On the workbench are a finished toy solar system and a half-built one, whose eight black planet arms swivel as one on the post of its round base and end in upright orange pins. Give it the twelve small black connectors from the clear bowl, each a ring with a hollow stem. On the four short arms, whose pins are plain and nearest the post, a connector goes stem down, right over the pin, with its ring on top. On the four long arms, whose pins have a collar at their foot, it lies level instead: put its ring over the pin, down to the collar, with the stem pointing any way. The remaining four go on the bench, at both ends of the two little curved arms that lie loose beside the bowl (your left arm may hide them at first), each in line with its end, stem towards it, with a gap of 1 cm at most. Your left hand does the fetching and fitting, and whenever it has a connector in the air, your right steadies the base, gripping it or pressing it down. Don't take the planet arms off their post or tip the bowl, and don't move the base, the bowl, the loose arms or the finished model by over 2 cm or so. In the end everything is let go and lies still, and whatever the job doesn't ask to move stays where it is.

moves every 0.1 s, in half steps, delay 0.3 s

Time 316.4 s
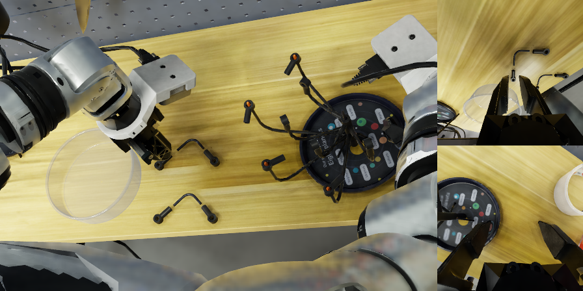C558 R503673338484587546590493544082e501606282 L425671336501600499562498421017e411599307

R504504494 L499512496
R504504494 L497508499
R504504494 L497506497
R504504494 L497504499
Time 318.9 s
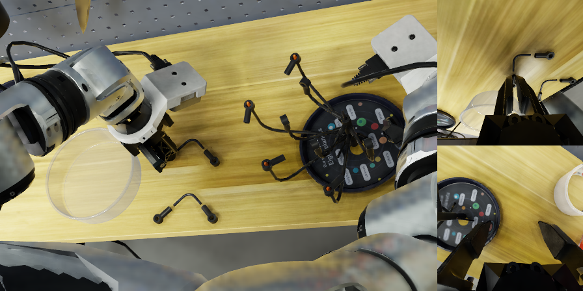C558 R503673338484587546590493544082e501606282 L426674336499600499559499419006e416600307

R504504494
R504504494
R504504494
R504504494 L500500500500500500514
R504504494 L500500500500500500508
R504504494
R504504494
R504504494
R504504494
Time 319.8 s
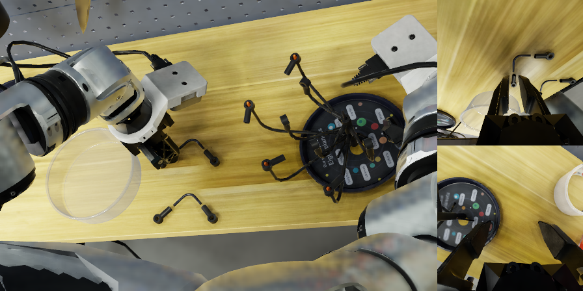C558 R503673338484587546590493544082e501606282 L426674336499600499559499419014e416600307

R504504494
R504504494 L500496500
R504504494 L500492500
R504504494 L499480496
R504504494 L497470493501500497500
R504504494 L499458475503500490500
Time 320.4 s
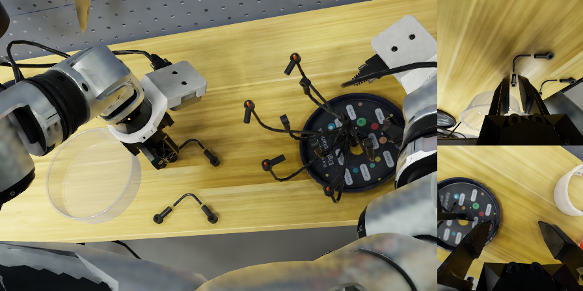C558 R503673338484587546590493544082e501606282 L426673336499600499558499419014e414600307

R504504494 L501450457505500485500
R504504494 L501442442510502477500
R504504494 L506438438518504469500
R504504494 L508440448526504460500
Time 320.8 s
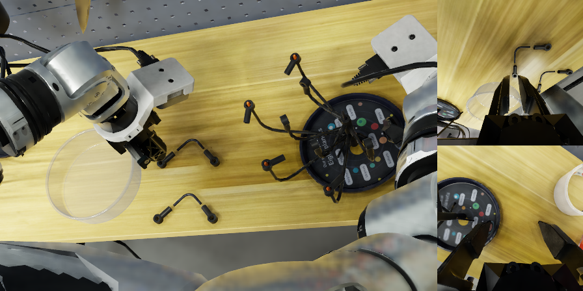C558 R503673338484587546590493544082e501606282 L422668333500600501559501419014e403599304

R504504494 L514444463530504456500
R504504494 L513450482534502455500
R504504494 L521456492535502452500
R504504494 L516464496534500453500
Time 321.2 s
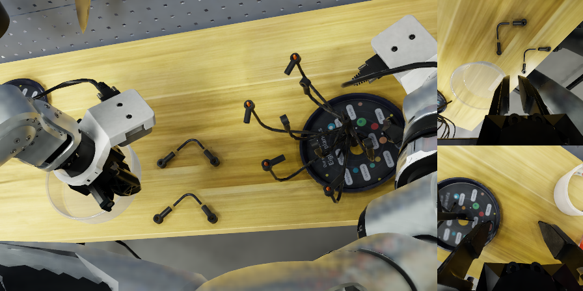C558 R503673338484587546590493544082e501606282 L419660321517598510558498419014e386599291

R504504494 L513466501536500454500
R504504494 L512466510539502455500
R504504494 L509468512537502456500
R504504494 L502474510534500459500
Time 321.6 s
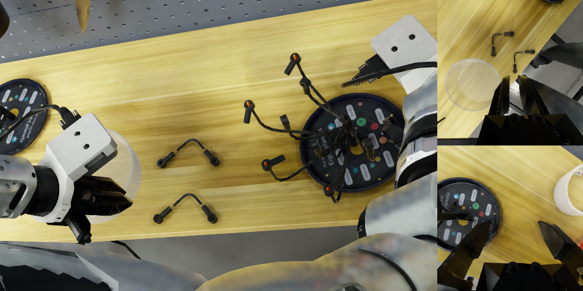C558 R503673338484587546590493544082e501606282 L420657317541588526558497419014e377595278

R504504494 L500478506534500459500
R504504494 L498482505529500463500
R504504494 L494484502527500469500
R504504494 L491488499519500478500
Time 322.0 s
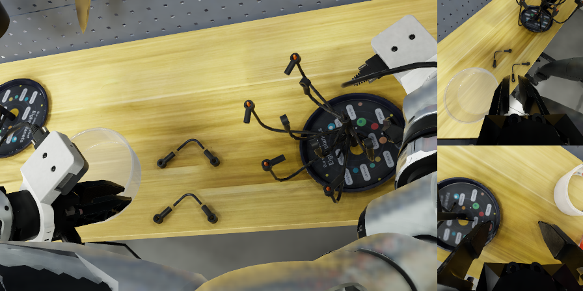C558 R503673338484587546590493544082e501606282 L422654317561568541558497419014e376595268

R504504494 L492492497513500484500
R504504494 L490496497506500493500
R504504494 L492498497
R504504494 L492498497
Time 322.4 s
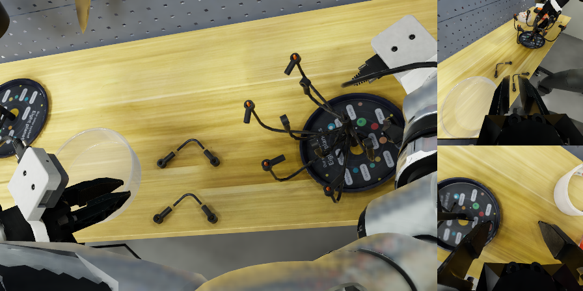C558 R503673338484587546590493544082e501606282 L422652318571551548557499418014e378598264

R504504494 L492498497
R504504494 L492498497
R504504494 L495498498
R504504494
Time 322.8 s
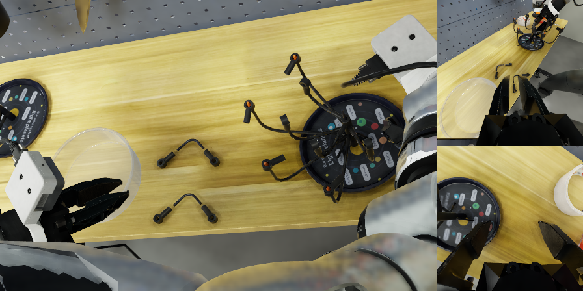C558 R503673338484587546590493544082e501606282 L422652318571550549557499418014e378599264

R504504494
R504504494
R504504494
R504502494
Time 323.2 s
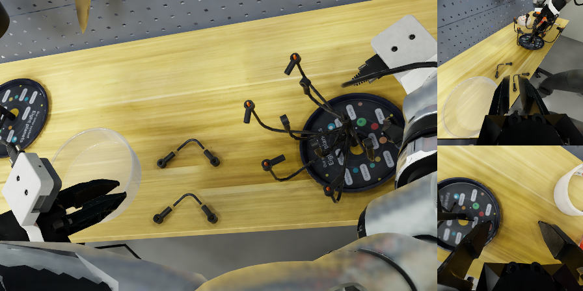C558 R503673338484587546590493544082e501606282 L421651318571550549557499418014e378599264

R503500497
R501494497
R499486498
R500474500
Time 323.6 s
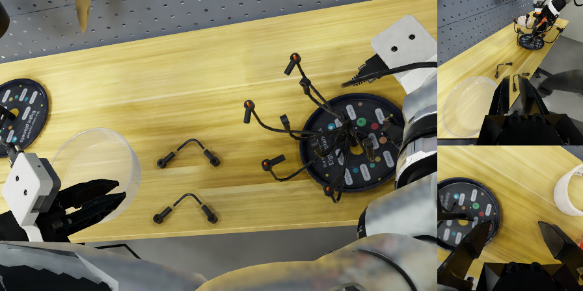C558 R503673338484587546590493544082e501607281 L421651318571550549557499418014e378598263

R498460507
R504446509
R508438505506498500500
R521436494507498502500
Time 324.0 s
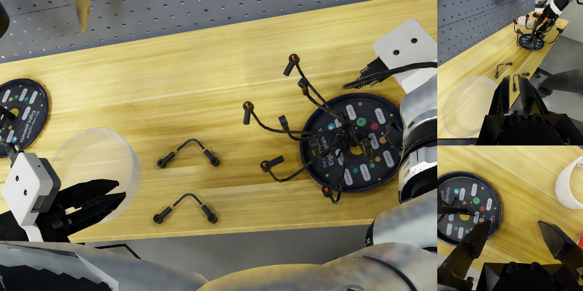C558 R504671336486589543590494543082e503607278 L421651318571550549557499418014e378598263

R529436487505498502500
R531440486506498504500
R528444489508498503500
R522454496508500503500
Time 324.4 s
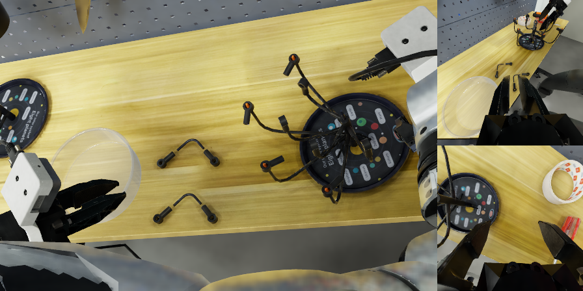C558 R509663332488590542590492543082e508607273 L421651318571550549557499418014e378598263

R513464501508500503500
R505474507506498504500
R504480509505498502500
R501484513507500502500
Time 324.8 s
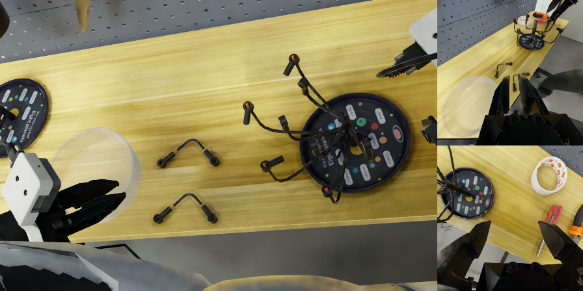C558 R514658329487590542590493543082e512605269 L421651318571550549557499418014e378598263

R501484515507500502500
R499484515507500502500
R501486513507500502500
R500488511
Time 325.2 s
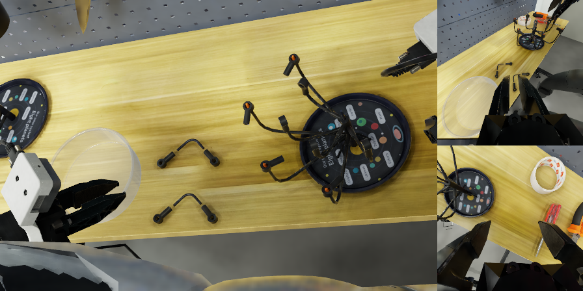C558 R514657328486590542590494543082e513605268 L421651318571550549557499418014e378598263

R499490509
R501496504
hold
hold
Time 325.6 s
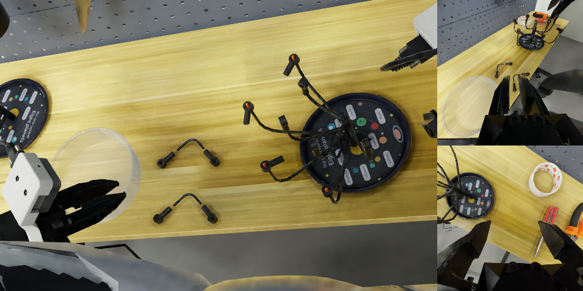C558 R514655329485588544590493543082e513605268 L421651318571550549557499418014e378598263

hold
hold
hold
hold
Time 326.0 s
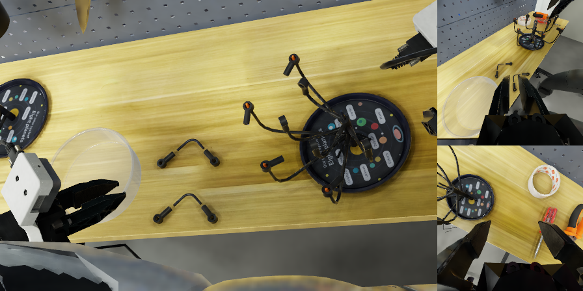C558 R514655330485588545590493543082e513605268 L421651318571550549557499418014e378598263

hold
hold
hold
hold
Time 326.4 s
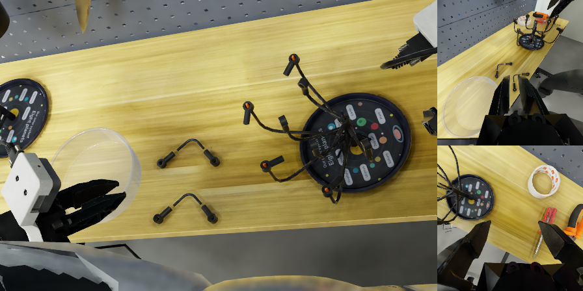C558 R514655330485588545590493543082e513605268 L421651318571550549557499418014e378598263

hold
hold
hold
hold
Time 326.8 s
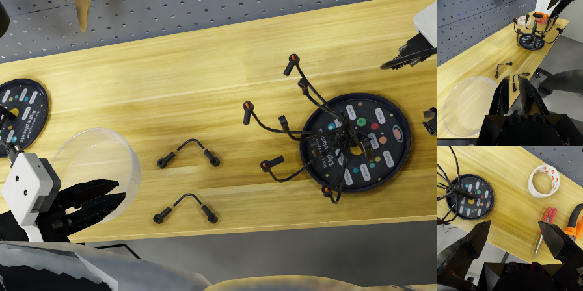C558 R514655330485588545590493543082e513605268 L421651318571550549557499418014e378598263

done
